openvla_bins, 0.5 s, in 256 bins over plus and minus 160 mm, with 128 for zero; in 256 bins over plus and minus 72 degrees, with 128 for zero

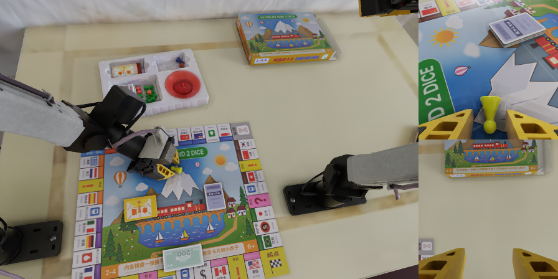R 315 -245 445, -15 -1 99, 98 -11 15, 37. L -90 66 568, 75 49 44, -29 84 -46, 25. Camera 558, 10 -45 -89

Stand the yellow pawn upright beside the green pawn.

128 128 128 128 128 128 101 128 128 128 128 128 128 20
